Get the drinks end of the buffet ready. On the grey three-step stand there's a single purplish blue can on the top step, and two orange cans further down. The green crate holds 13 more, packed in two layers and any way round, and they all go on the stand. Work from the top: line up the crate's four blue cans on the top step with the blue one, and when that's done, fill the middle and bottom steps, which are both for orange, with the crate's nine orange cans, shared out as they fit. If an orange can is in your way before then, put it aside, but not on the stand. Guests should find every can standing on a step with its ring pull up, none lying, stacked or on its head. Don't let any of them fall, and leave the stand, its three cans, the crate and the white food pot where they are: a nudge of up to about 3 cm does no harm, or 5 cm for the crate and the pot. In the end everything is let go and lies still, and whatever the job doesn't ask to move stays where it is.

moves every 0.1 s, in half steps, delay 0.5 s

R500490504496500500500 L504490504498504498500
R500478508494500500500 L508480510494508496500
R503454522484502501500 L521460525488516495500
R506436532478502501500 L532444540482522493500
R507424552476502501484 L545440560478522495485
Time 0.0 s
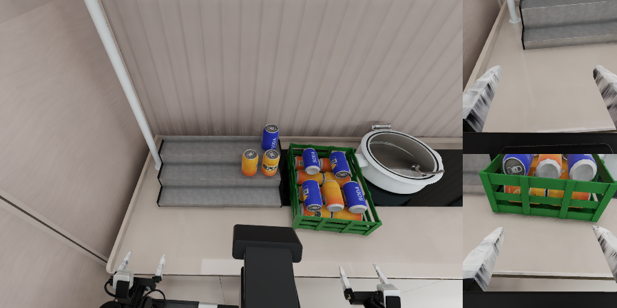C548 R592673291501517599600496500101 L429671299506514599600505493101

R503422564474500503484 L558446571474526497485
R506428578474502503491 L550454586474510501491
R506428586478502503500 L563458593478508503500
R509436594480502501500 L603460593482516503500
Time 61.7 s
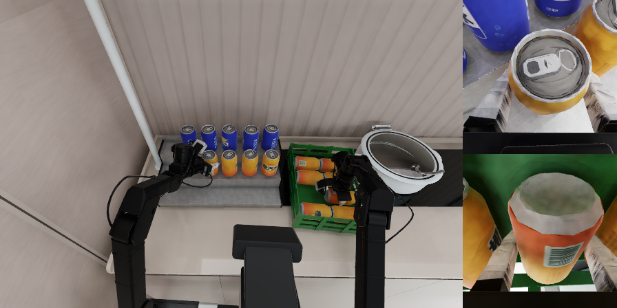C548 R611700364519598503509495599066 L475665390550548572582500442066

R496442502508500500490 L478512469492500502500
R488408501516504501490 L466498452492498502500
R480384503524510503490 L457484440492498502500
R446382495529530519490 L470476423507510512500
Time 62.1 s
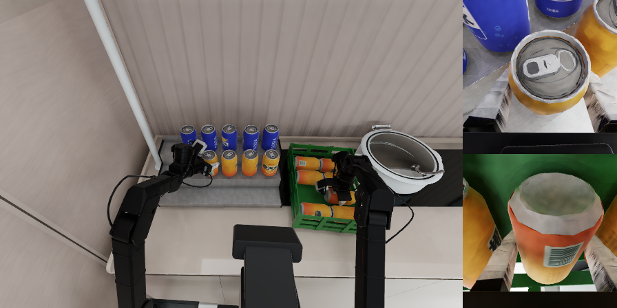C548 R611700365518598503509495599066 L475664391551546573582501442071

R411392490532546534490 L486472415521522519500
R391404481526552547490 L524486411538540530513
R388410471519554551490 L552494411552554540513
R388420469511556554490 L576512418558560543507
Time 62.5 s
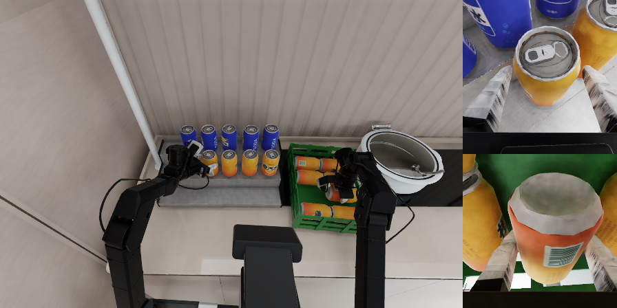C548 R610692364516598506512492599066 L472661386552545573581501442077

R384428468505556558490 L585524428560560541500
R380438468495552560490 L593534437562558539500
R378448464485550563490 L597544441562556539500
R375474476473546559490 L605556445562556535500
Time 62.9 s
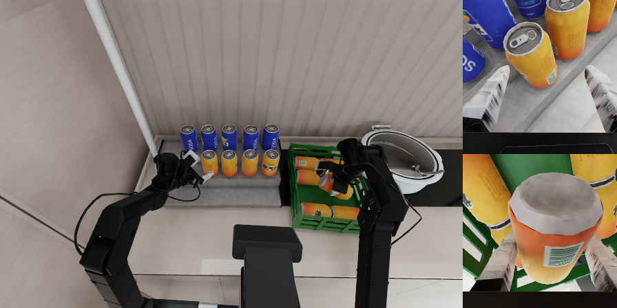C548 R593674362495598520549485586066 L472654373559537571565530430086

R371494484465542558490 L610562447562554533500
R380528500462532548490 L614574450561552529500
R392550507464520536490 L620580448561550527500
R424550510473510521490 L614588452553544523500
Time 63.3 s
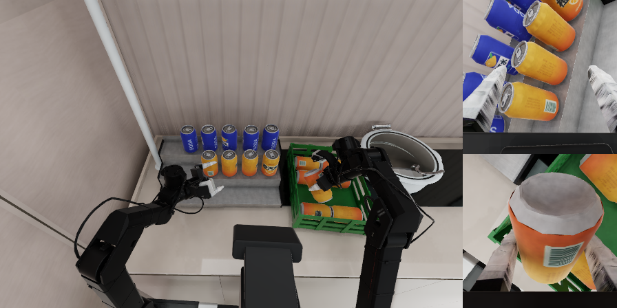C548 R570662356465590526582515555066 L487653361577523560521579443090

R448538507483504513490 L608588455545540518500
R474510503494502506490 L581580468527528513500
R488492501 L559572477511518511500
R494486498 L531554486500508510500
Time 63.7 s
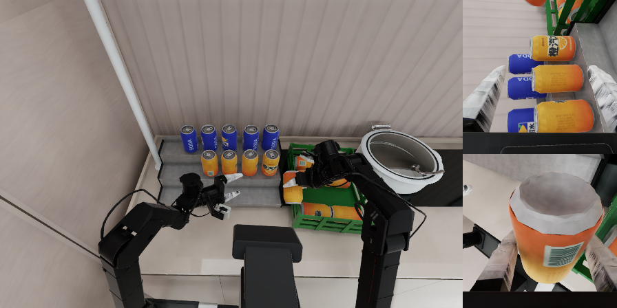C548 R547664355441578519580556520066 L507656352591512540489599494090

R496486500 L514540491494504506500
R496484500 L504530496492502506500
R496484500 L502526496492500506500
R496486500 L500526496492500506500
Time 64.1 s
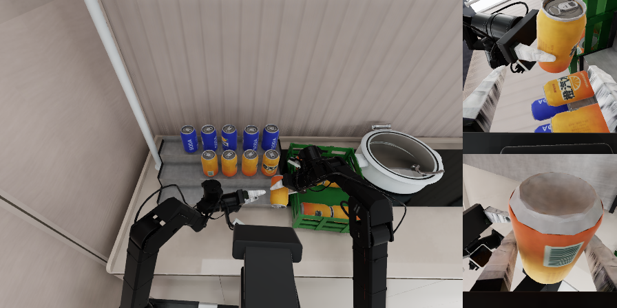C548 R539672356436576512577563509066 L524664346597509523484594531090

R496490500 L500526494492500504500
R498496500 L500522496494500504500
L502516498
L500506500
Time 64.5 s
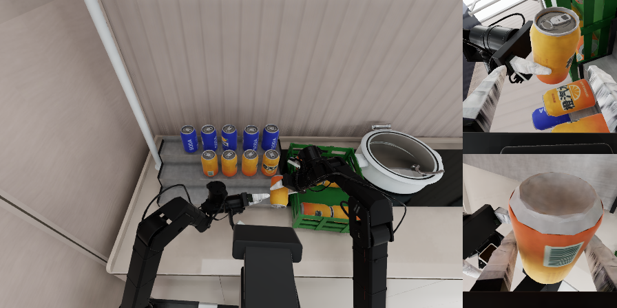C548 R538672356436576512577563510066 L526666345597509521484593533090

hold
hold
hold
L512498503
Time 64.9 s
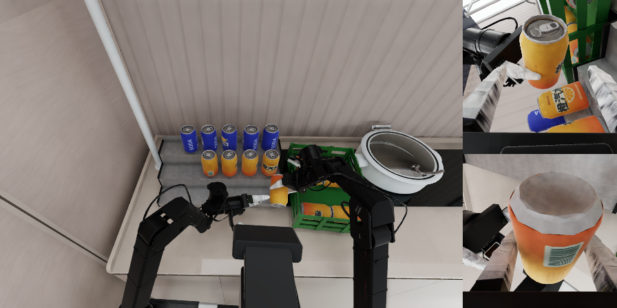C548 R538670356436575513577564511066 L526669344597511520482593531090

L524498507
L549496512500502500500
L563496517498504500500
L567502515
L563510511
L548514504
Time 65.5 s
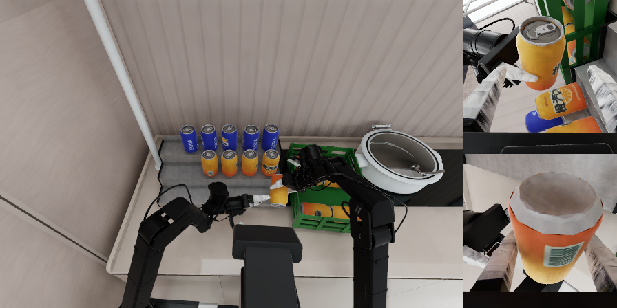C548 R538670356436575513576564511066 L528669345597512521482593531090

L536514502
L518510501498502502460
L508506500500500500460
L502502500500500500460
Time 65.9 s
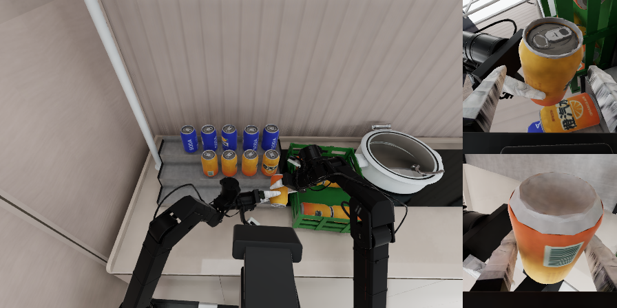C548 R538670356436575513576564511066 L538668348597512520482594531090

L502500500500500500460
L500500500500500500460
L500498500500500500460
hold
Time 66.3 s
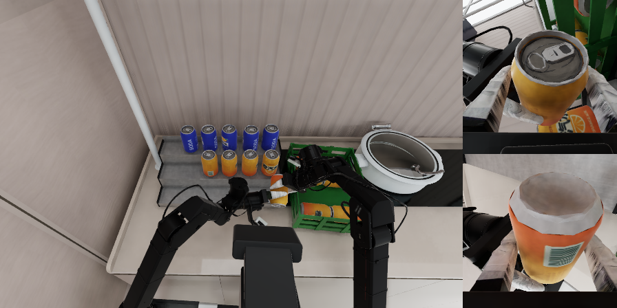C548 R538670356436575513576564511066 L543670349597513519482594530071

hold
R500506500498500500521 L500484500502500498490
R500512500498500500521 L498468498504500496490
R510506500498500500518 L498462498504500496490
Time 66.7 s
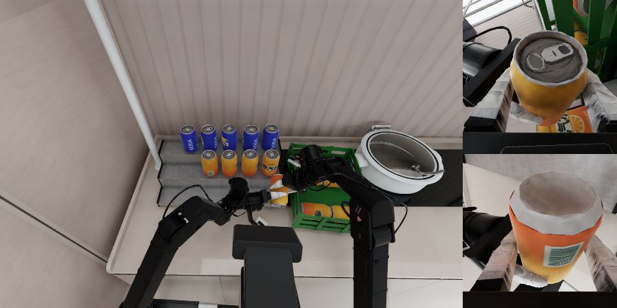C548 R538670356436575513576564511066 L543670349597513519482594530066

R524502495 L498444500510500492490
R540486494492504496500 L482440507502494490490
R548470496494506494500 L467446512490488490490
R557490511480534491493 L429450517470476491490
R559520523461562488493 L397446525456466492490
